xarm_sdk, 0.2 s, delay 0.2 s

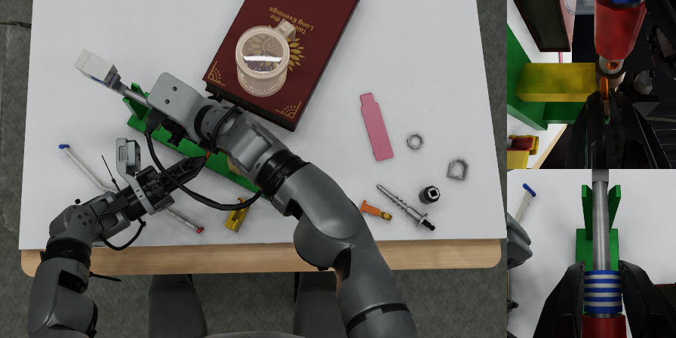R 371 106 117, 36 63 -69, 86 -50 0, 25. L 296 63 104, 49 -87 -2, 2 -2 100, 5. Camera 125 -11 952, 18 -1 -98, -4 -100 0
right.set_servo_cartesian([371.3, 106.1, 117.5, -179.9, -46.4, 59.8])
right.set_gripper_position(259)
left.set_servo_cartesian([296.2, 63.1, 104.0, 91.3, 0.5, 29.6])
left.set_gripper_position(55)

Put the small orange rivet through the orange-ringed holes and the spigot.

right.set_servo_cartesian([371.2, 106.1, 117.4, -179.9, -46.4, 59.7])
right.set_gripper_position(0)
left.set_servo_cartesian([301.5, 63.4, 109.8, 90.5, -0.1, 29.9])
left.set_gripper_position(0)
